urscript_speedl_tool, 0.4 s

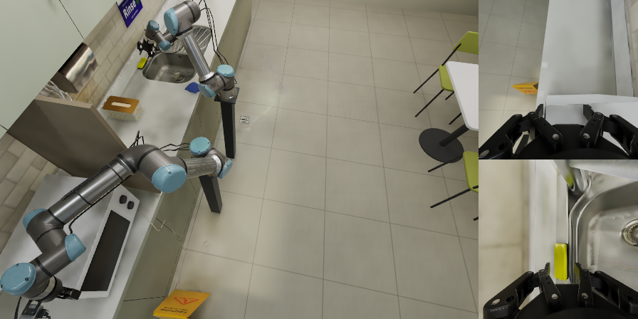R -751 1211 1614, -52 85 10, 83 53 -16, 58. L -660 1009 -22, -19 97 -15, -98 -17 12, 88. Camera 1293, 0 87 49, 100 0 0

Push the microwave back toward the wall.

speedl(in_tool([0.000, 0.000, 0.000, 0.00, 0.00, 0.00]), a=5) # right
rq_move(86) # right
speedl(in_tool([-0.001, 0.005, 0.001, 0.00, 0.00, 0.00]), a=5) # left
rq_move(0) # left
